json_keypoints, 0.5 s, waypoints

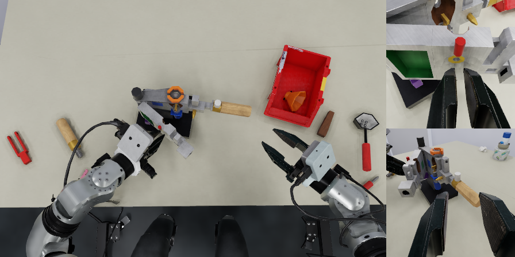R 298 -146 185, 61 78 -12, 79 -62 0, 31. L 305 81 110, 70 -52 -49, -60 -80 -1, 9. Camera 137 -6 823, 26 2 -97, 8 -100 0
{"right": {"points": [224.7, -239.4, 199.5, 278.3, -130.1, 184.8, 318.2, -161.5, 184.6]}, "left": {"points": [221.1, 143.6, 168.8, 296.4, 69.7, 109.9, 313.7, 92.8, 110.1]}}

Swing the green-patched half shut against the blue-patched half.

{"right": {"points": [224.7, -239.3, 199.3, 278.2, -129.9, 184.7, 318.1, -161.2, 184.6]}, "left": {"points": [226.9, 112.6, 168.4, 309.4, 47.6, 108.6, 324.0, 72.4, 108.7]}}
